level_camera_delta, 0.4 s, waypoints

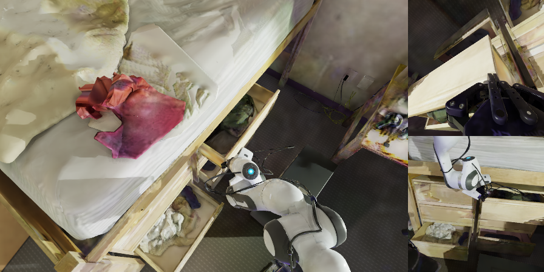R 140 1196 495, -13 87 47, -96 0 -27, 0. Camera 737, 0 88 48, 100 0 0

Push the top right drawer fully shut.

R406507585525490508501
